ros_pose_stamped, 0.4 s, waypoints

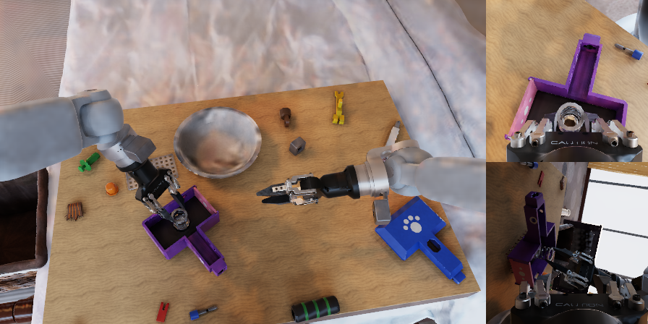R 451 -50 254, -6 97 -25, -19 23 95, 58. L 453 142 162, -29 -41 -87, -83 56 0, 37. Camera 86 -6 977, 53 0 -85, 0 -100 0
right_pose: {position: {x: 0.4513, y: -0.0496, z: 0.2537}, orientation: {x: -0.093, y: 0.785, z: 0.612, w: 0.034}}
right_gripper: {position: 0.0580}
left_pose: {position: {x: 0.4535, y: 0.1418, z: 0.1621}, orientation: {x: 0.451, y: -0.854, z: 0.119, w: 0.230}}
left_gripper: {position: 0.0368}

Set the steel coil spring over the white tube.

right_pose: {position: {x: 0.4510, y: -0.0494, z: 0.2535}, orientation: {x: -0.094, y: 0.785, z: 0.611, w: 0.034}}
right_gripper: {position: 0.0591}
left_pose: {position: {x: 0.4542, y: 0.1422, z: 0.1500}, orientation: {x: 0.451, y: -0.854, z: 0.119, w: 0.231}}
left_gripper: {position: 0.0209}
